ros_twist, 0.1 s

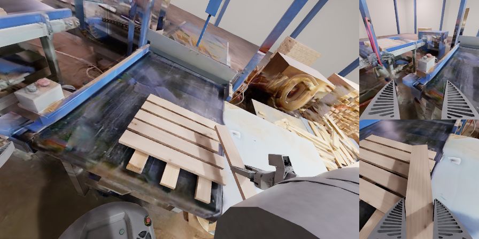R 158 -544 111, 61 -12 -79, -20 -98 0, 69. L 350 253 194, 93 -2 -38, -2 -100 0, 119. Base. Head -29 51. Camera 68 -4 613, 54 -48 -69, -35 -87 33

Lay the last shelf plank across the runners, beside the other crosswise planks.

right_twist: {linear: {x: 0.047, y: 0.141, z: -0.006}, angular: {x: 0.01, y: 0.03, z: 0.53}}
right_gripper: {position: 0.029}
left_twist: {linear: {x: 0.000, y: 0.000, z: 0.000}, angular: {x: 0.00, y: 0.00, z: 0.00}}
left_gripper: {position: 0.119}
cmd_vel: {linear: {x: 0.000, y: 0.000}, angular: {z: 0.00}}
head: {pan: 0.00, tilt: 0.00}
